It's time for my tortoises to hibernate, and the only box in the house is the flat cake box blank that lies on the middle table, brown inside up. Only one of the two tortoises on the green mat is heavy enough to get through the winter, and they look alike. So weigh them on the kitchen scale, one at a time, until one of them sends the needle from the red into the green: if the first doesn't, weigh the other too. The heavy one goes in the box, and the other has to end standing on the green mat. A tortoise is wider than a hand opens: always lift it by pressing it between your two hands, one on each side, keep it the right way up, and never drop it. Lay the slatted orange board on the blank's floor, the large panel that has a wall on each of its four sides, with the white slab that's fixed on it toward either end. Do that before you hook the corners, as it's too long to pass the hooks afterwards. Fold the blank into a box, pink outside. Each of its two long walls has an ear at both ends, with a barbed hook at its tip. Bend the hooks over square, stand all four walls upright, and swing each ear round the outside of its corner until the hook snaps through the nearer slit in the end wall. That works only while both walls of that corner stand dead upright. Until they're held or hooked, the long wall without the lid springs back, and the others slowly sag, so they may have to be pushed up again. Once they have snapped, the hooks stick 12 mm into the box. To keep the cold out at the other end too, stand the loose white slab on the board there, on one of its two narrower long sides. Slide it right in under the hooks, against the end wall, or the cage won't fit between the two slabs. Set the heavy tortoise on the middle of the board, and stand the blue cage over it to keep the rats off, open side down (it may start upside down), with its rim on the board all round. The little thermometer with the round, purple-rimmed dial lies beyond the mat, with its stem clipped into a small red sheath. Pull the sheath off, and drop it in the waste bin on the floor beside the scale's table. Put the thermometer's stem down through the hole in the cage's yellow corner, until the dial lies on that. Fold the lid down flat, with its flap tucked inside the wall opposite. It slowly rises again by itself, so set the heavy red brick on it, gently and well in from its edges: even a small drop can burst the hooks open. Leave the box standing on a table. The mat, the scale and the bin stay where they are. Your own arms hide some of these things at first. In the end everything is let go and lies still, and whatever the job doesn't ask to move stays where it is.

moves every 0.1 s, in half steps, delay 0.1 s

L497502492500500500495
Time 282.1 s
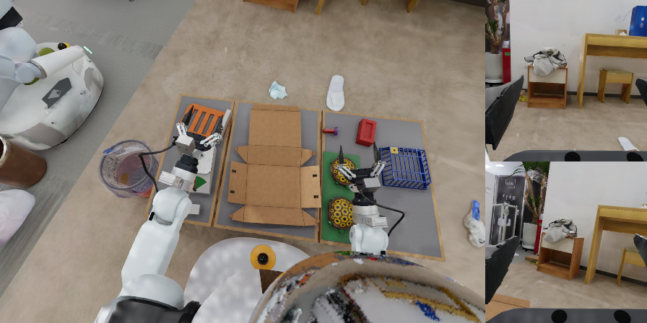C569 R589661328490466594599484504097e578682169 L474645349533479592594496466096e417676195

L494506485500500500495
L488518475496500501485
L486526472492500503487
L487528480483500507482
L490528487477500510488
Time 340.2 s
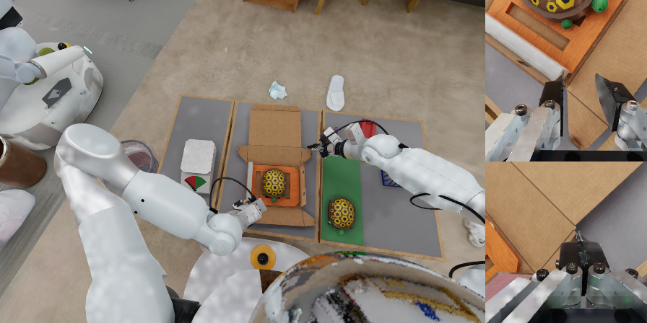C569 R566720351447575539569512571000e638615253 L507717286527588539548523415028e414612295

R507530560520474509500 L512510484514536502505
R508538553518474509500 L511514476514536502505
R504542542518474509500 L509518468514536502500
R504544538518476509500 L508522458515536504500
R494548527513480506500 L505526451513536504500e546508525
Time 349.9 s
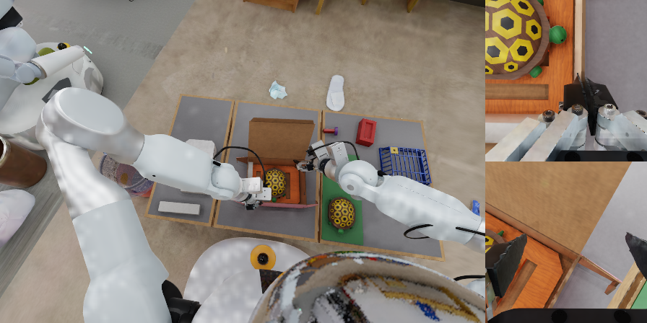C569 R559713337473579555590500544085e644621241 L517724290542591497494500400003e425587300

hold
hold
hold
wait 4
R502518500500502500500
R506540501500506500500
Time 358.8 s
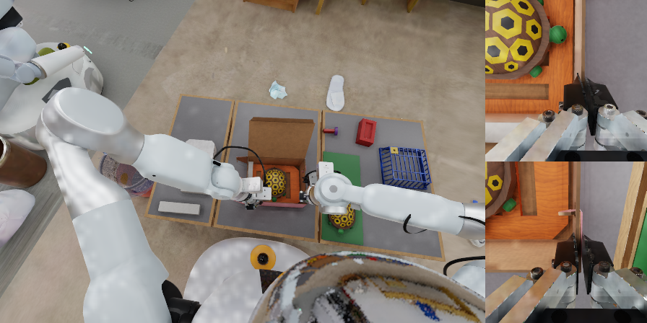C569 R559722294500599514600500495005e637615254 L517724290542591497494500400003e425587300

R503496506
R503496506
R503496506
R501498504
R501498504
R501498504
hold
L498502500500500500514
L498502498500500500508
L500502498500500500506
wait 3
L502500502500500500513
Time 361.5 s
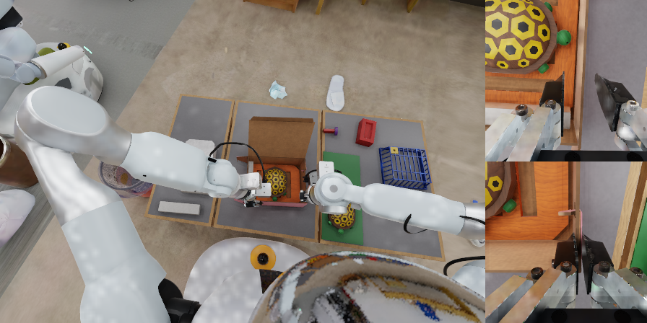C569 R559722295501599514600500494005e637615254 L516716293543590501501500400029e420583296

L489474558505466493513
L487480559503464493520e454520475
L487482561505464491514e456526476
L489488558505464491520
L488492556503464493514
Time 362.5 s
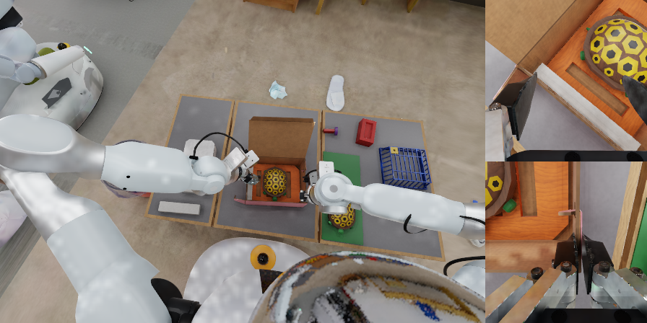C569 R559722295501599514600500494005e637615254 L510710323542583536561503421078e405592288

L487510550503470493506
L489510536501478496500
L494506529501482496500
L496506527501484496500
L494506525502486498500
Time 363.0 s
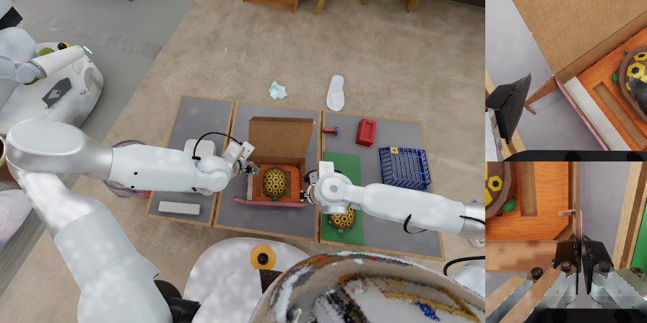C569 R559722295501599514600500494005e637615254 L507712332537581546577501436085e405598289

L495504521502488498500
L496504517502490498500
L498504512502494500500
L498502512502494500500
L498502514502492498500
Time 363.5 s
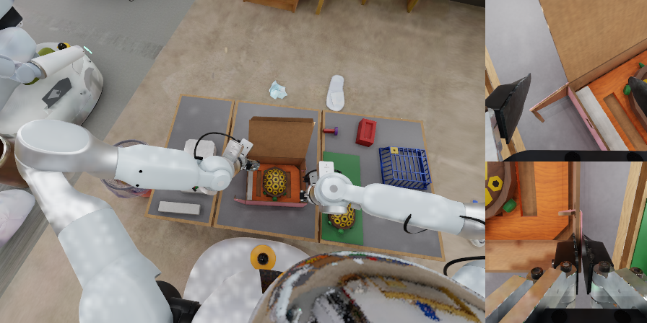C569 R559722295501599514600500494005e637615254 L506713337534580550583501444085e407600290

L496504517500490498500
L498502510
L501498506e495508497
Le495508497
hold
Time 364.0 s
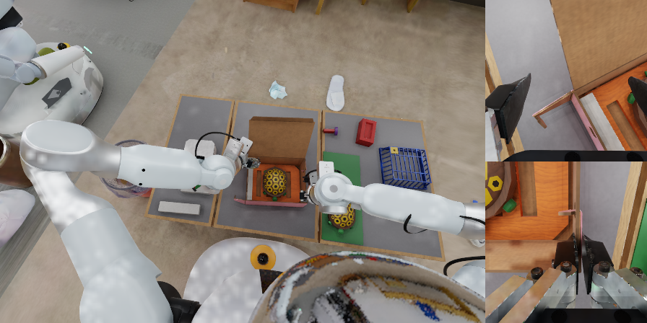C569 R559722295501599514600500494005e637615254 L506714339532579552585500448085e407602291

hold
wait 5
L500520502
L501538504
L502548500
L502548498
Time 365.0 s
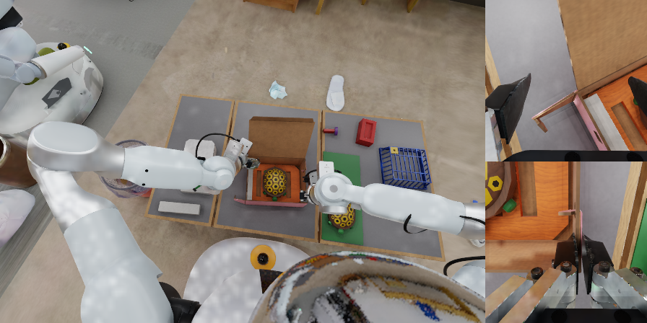C569 R559722295501599514600500494005e637615254 L506718340532579552585500448085e408604292

L502530498
L501512492498494500500
L502500490498490500500e504514501
L507498477494484501491
L506496473492480503491
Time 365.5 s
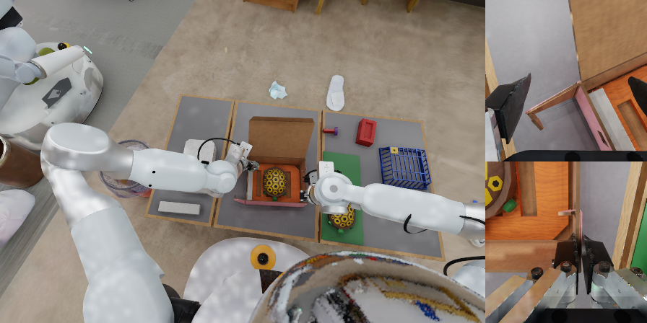C569 R559722295501599514600500494005e637615254 L505723339527580553589501453085e411608294

L511496478496488501493
L509498482496486501485
L501500482492476501487
L505498481492474499478
L506500485494472499484
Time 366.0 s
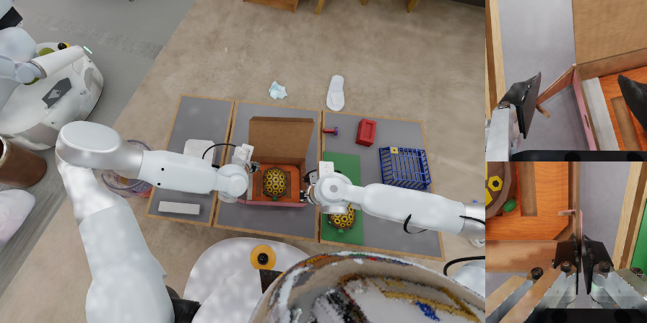C569 R559722295501599514600500494005e637615254 L504722336515583554596501471066e415611296

L504500489496472501477
L506502489496474501484e526532510
L504502489496480499477e515526504
L505504491497488496484
L503502491498494498478
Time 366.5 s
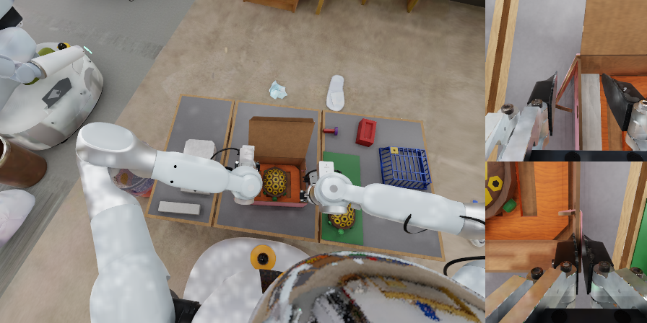C569 R559722295501599514600500494005e637615254 L504722334503585553600501493037e420616299

L503502491500500500484
L501502492500502500481
L499502492500500500487
L499502494498500498484
L503500493498502498490
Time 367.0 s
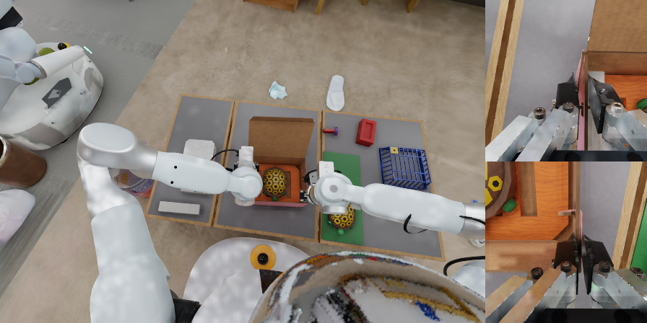C569 R559722295501599514600500494005e637615254 L503722333502585553600501495009e420617299

L501500494500500500495e505490503
L501500496e507490505
hold
hold
hold
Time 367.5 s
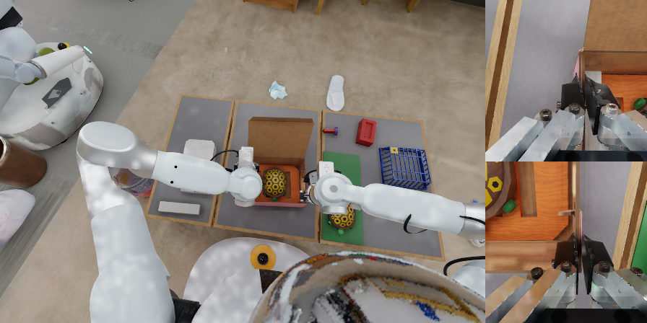C569 R559722295501599514600500494005e637615254 L503722333502585553600500495005e420616299

hold
L502500498500500500514
L502500498500500500510
L500500500500500500508
hold
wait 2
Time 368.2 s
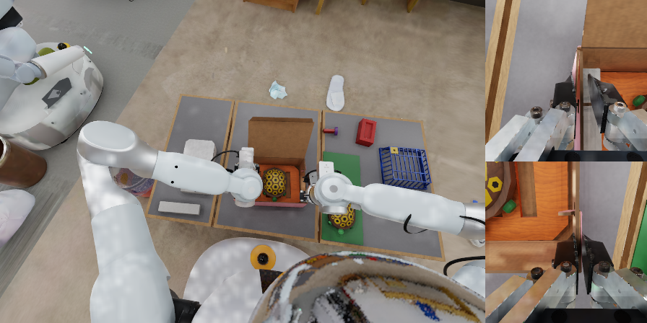C569 R559722295501599514600500494005e637615254 L503722332502585553600501495014e421616299

hold
L500500502500500500513
L500498500500500500513
L500476500500500500510
L500454498
L503452477493492497514
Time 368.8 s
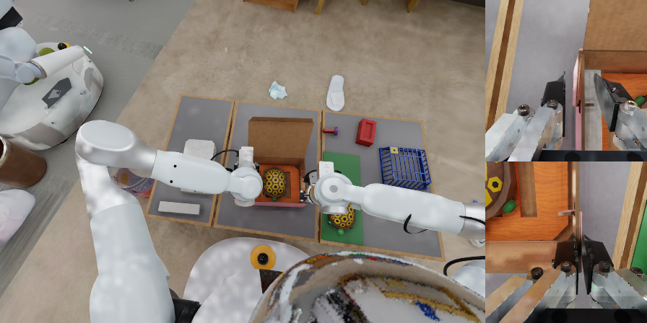C569 R559722295501599514600500494005e637615254 L503721332502585552600501495025e420615299

L503462451485484496514
L504480435481480495529
L506490430479476493522
L506500446483484496515e515488508
L506500445485484496522e518486509
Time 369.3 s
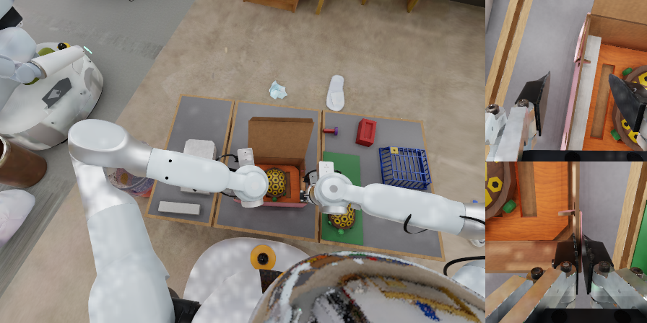C569 R559722295501599514600500494005e637615254 L502713320497592540599498512054e419613299

L503498437481478497519
L502498447486486498514
L506498446485486496515
L501502429479478495511
L504500445483484496508
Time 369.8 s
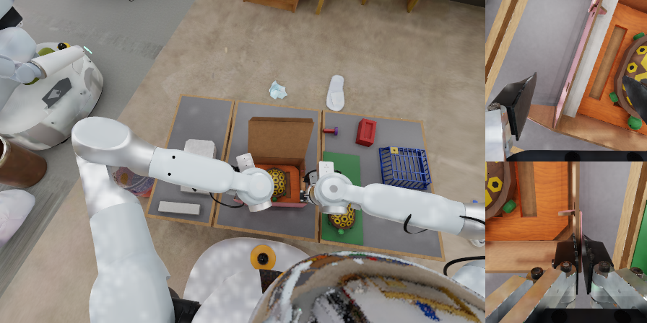C569 R559722295501599514600500494005e637615254 L503713305494597525596498529079e421613300

L503508451485484496500
L501518441483480496500
L499538456488488498500e494554489
L501544482494496499500e496554488
L498544490
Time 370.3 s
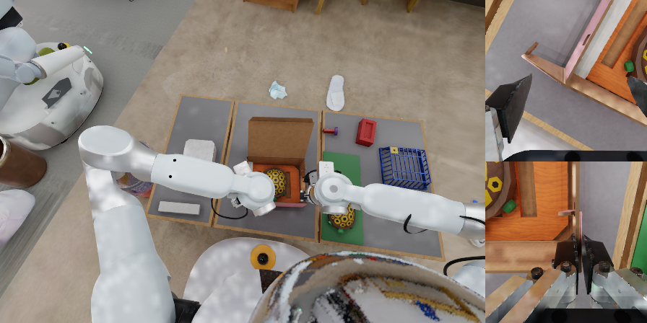C569 R559722295501599514600500494005e637615254 L503718294495599514591499542084e421620298

L501524496
L499514496
L502510500500504500500
L501506506500514500495
L504500514500520500495e493502497
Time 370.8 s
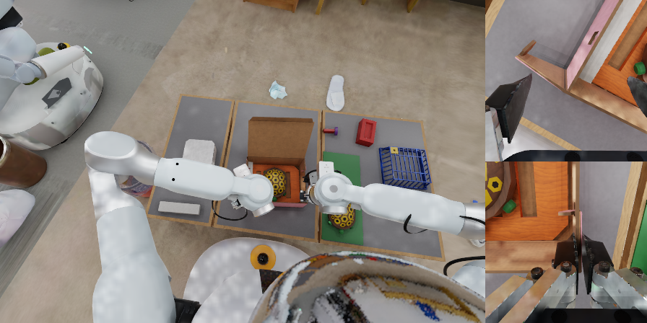C569 R559722295501599514600500494005e637615254 L503722294495599513591500542084e420625297

L502498512500512500500e495502497
L502498510500514500488
L502498510500524500489
L500496510500530500478
L499496508500530500483
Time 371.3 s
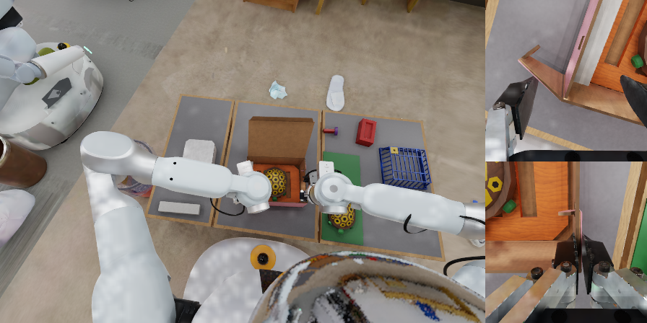C569 R559722295501599514600500494005e637615254 L504722296497599513597500522070e419623297

L499498506502530500476
L501498504502532500483
L498498502500526500477
L498498502500518500483
L499498504502508498477
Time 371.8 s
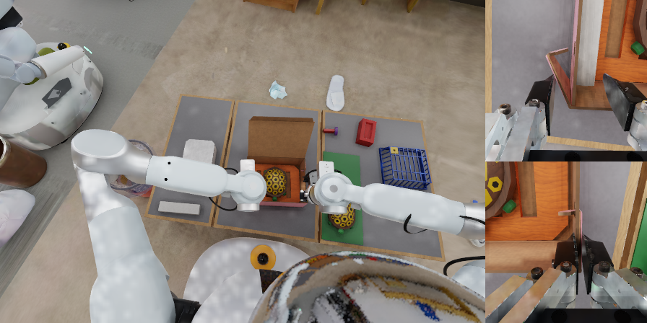C569 R559722295501599514600500494005e637615254 L503722297500599513600501497039e416620296

L499498504502502498484
L497498505500502500479e498486500
L496498503500502500485e498486502
L497498505500500500483
L500498502500500498490
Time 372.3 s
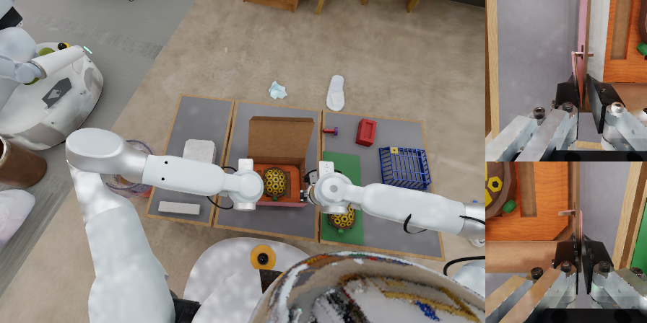C569 R559722295501599514600500494005e637615254 L501722298500599513600501495011e415618296

L500498502500502498495
hold
hold
hold
hold
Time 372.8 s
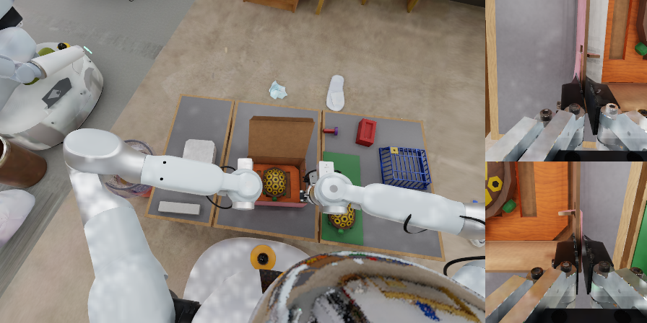C569 R559722295501599514600500494005e637615254 L501722298501599513600500495005e414617295

hold
L500498500502500500514
L500498500502500500505
hold
hold
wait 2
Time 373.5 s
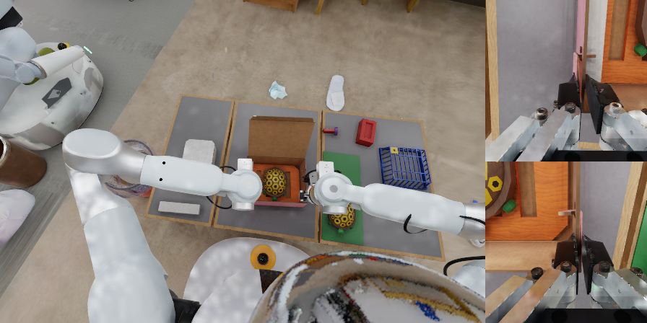C569 R559722295501599514600500494005e637615254 L501722298501599514600500494009e414617295

hold
L502502500500500500511
L502502500498500500511
L500502498498500500509
L500500500
hold
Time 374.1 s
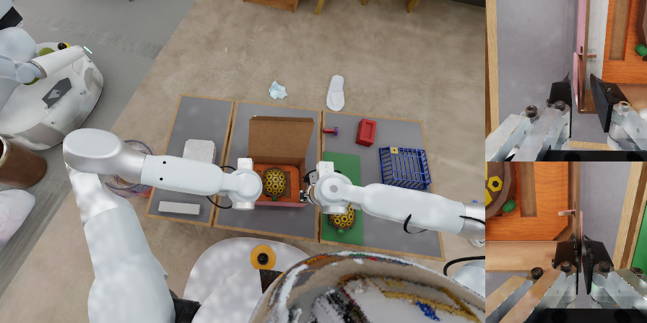C569 R559722295501599514600500494005e637615254 L501722298501599513600500495018e414617295

hold
hold
L500500500500500500507
L500500500500500500507
L500500500500500500506
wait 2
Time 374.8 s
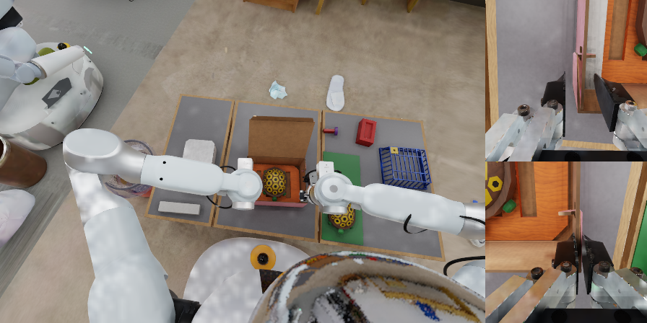C569 R559722295501599514600500494005e637615254 L501722298501599513600500494026e414617295

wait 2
L500490500
L500480500
L494466503502504500500
L490458503504508499500
L480464503505518495500
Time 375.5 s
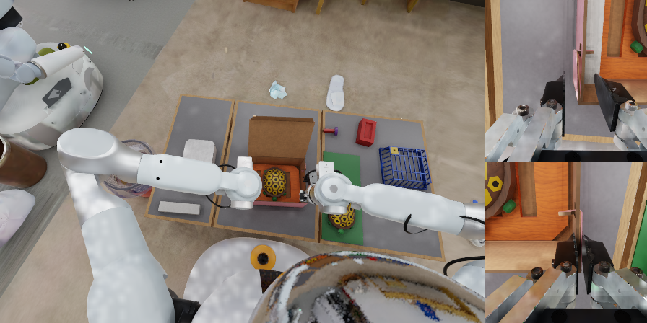C569 R559722295501599514600500494005e637615254 L501718298501599513600500492026e412615294

L472474500505526493500
L462488500507530495508
L462496500507532493508
L459502496505532493509
L457500498507532493506
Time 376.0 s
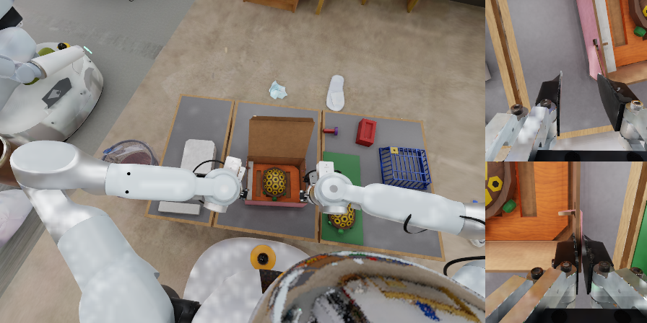C569 R559722295501599514600500494005e637615254 L493714298512598517594495467033e398610282

L459500498507534493507
L459500496507532493505
L459500498507532493506
L461500498507532493505
L462502502507532493507
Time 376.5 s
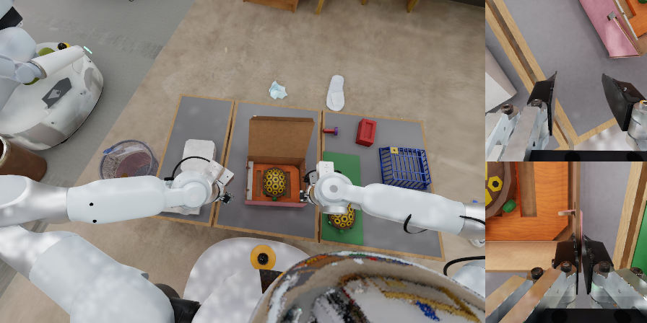C569 R559722295501599514600500494005e637615254 L484714297524595517578491438041e384607263

L462502502507532493505
L460502502507532493507
L462502502507532493505
L462502504507532495507
L464502503507532493505
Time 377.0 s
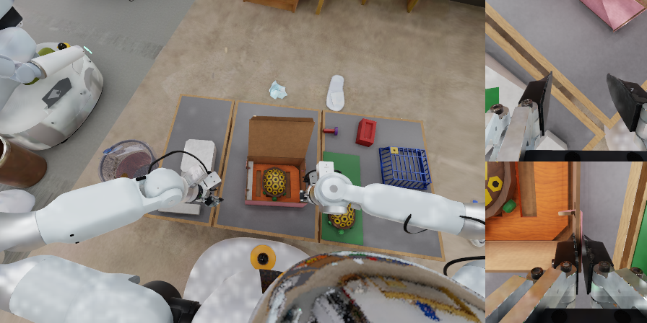C569 R559722295501599514600500494005e637615254 L475714296536592513553491416050e377605246

L468500505507532493507
L466502505507532493505
L470502505507532493506
L468504503507532495505
L472502502507532493507
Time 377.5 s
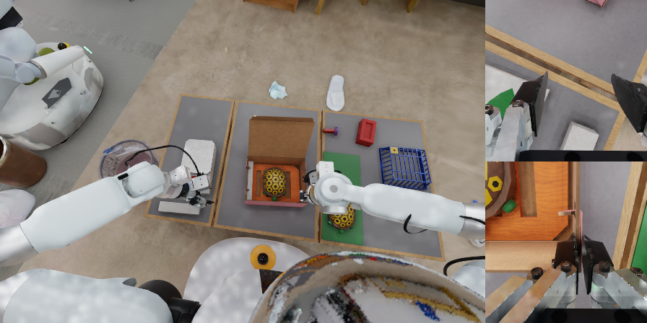C569 R559722295501599514600500494005e637615254 L468714295546589505524493403058e374606237

L472502502507532493505
L468502503507530495507
L466502501507530495505
L447502500505522495507
L429506499506514497505
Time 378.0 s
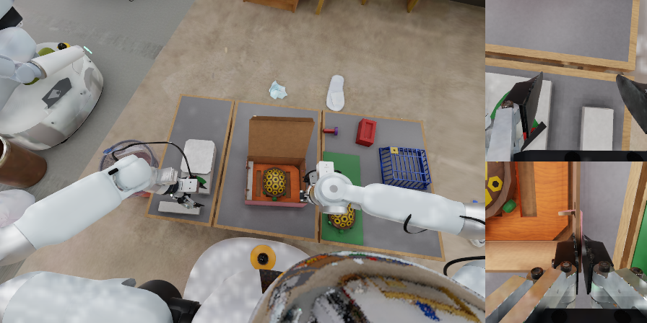C569 R559722295501599514600500494005e637615254 L461715294552586496494498400067e374606234

L423506498504506499505
L424506493
L430504494
L430504492
L430506492
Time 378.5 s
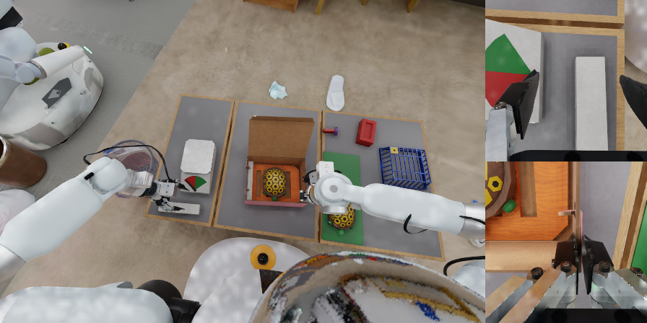C569 R559722295501599514600500494005e637615254 L443716291552585494489500401072e373608224

L434506492e501492478
L459504496e500492490
L467504495
L469502495
L465504497
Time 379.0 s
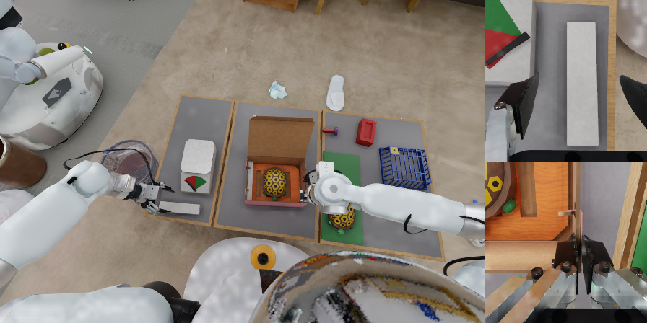C569 R559722295501599514600500494005e637615254 L432717290552585495489500401072e373607219

L473502498
L477502497
L481502497
L484502498
L484500498
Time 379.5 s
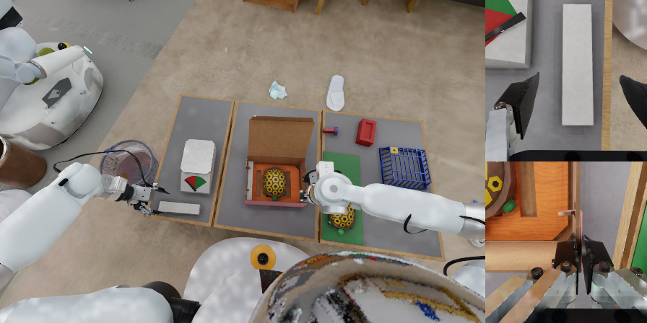C569 R559722295501599514600500494005e637615254 L425718289552585495490500401072e373607217

L484500498
L486502498
L492502499
hold
hold
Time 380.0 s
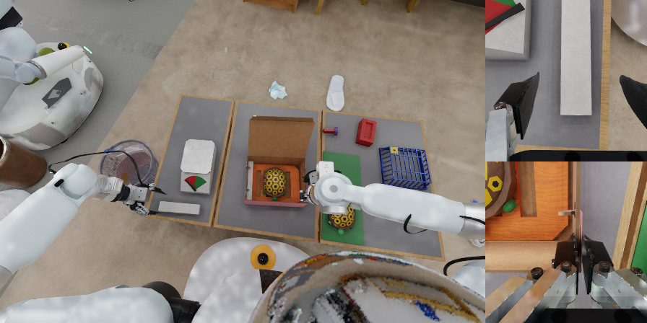C569 R559722295501599514600500494005e637615254 L422718288552585495490500401072e373607216

hold
L498520498
L495542497
L495562495498498500500
L495570495
L497556494
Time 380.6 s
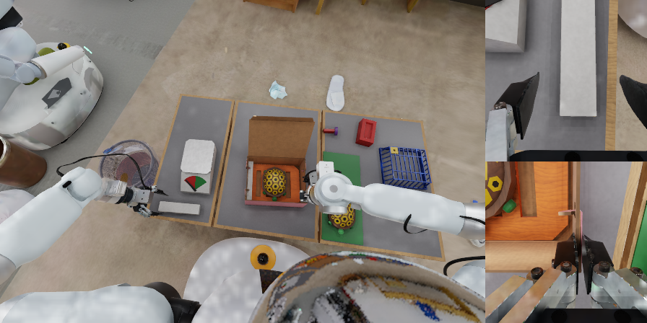C569 R559722295501599514600500494005e637615254 L422725288552585496490501400072e373607221

L497542496498500500490
L500538500500500500490
L500528498500500500483
L499514496498500500488
L500504500500500500467
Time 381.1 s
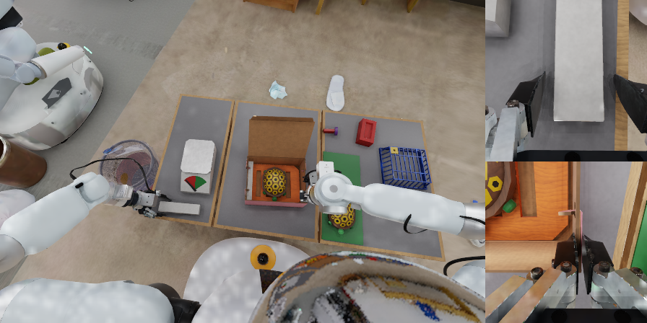C569 R559722295501599514600500494005e637615254 L421736288552585495491500400059e374606230

L500502502500500500472
L500500502500500500480
L502500500500500500489
L502500500500500500489
L500500502500500500489
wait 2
L500484500
L500470500
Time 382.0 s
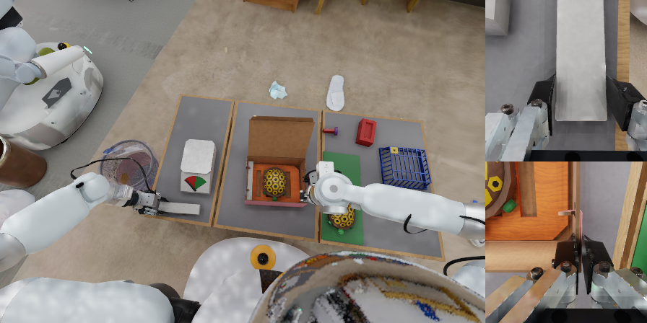C569 R559722295501599514600500494005e637615254 L421736287552585495491500400040e374606230

L503460506
L505460509
L503474508
L503488508
L501496504
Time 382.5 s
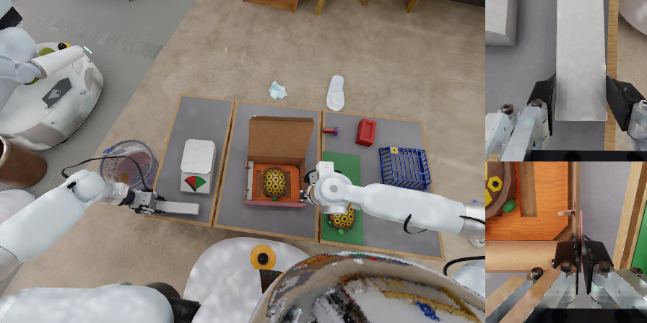C569 R559722295501599514600500494005e637615254 L421729287552585495491500400040e373606224

L501496504
L501498504
L501498504
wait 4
R500500500500500500514 L510494502498496498490
R500500500500500500505 L519490503495492497490
R500500500500500500514 L541482504493486491490
R500500500500500500509 L557476503488480490490
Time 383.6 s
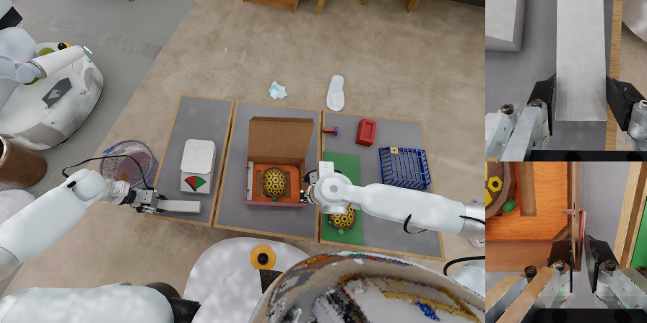C569 R559722295501599514600500494011e637615254 L423728288553584495494499400040e373606224

R498500500500500500514 L565470504484476488490
R500500500500500500509 L570468506484476486490
R500500500500500500506 L551476504490482489490
R500490500 L553478504490482489490
R498480500 L561474505486476488490
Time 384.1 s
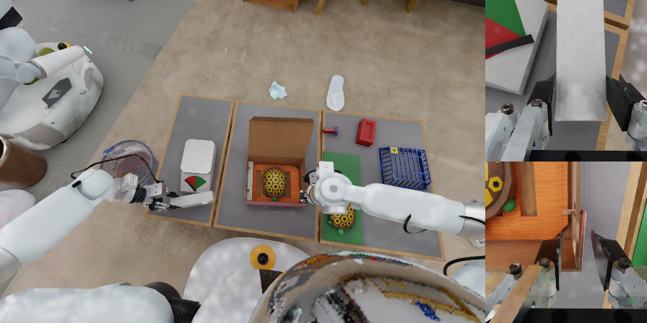C569 R559721295501599514600500494026e637615254 L439721290563578498515486402040e373607223

R498480500 L551478502488482490490
R486466504503500504500 L551478502488482490490
R473452506503502508500 L557476505484474488490
R477460510503502508500 L547480501488484490490
R465466511506502511507 L538484500491486491490e501492506
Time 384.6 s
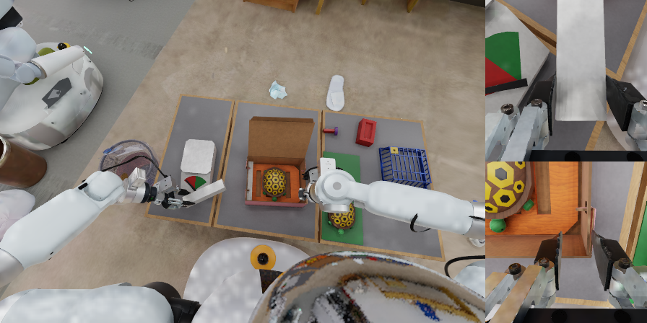C569 R556715295499599515600502494026e638612254 L452715292570572503532473409040e373607223

R449466512508504515507 L541484504489480492490
R441462513508504515506 L546482499486482490490
R437464514509504517509 L542484500486484490490
R432466516509504519507 L541486502488482490490
R431468514509502519505 L541484502488482490490
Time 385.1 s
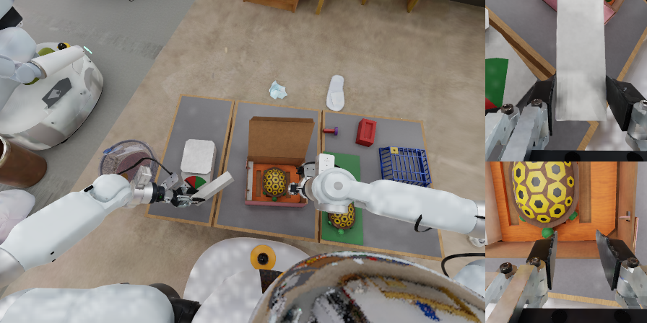C569 R545706299488597521598515490034e637612255 L462710294574566508543462418040e373606223

R452482505506500511500e493526505 L528490496491488493490
R452482505506502511507e493532505 L526492500491488493490
R438476507507504517506 L531490503489484492490
R429470511509504519505 L537488502489482492490
R452482505506502511500 L526492498491488493490
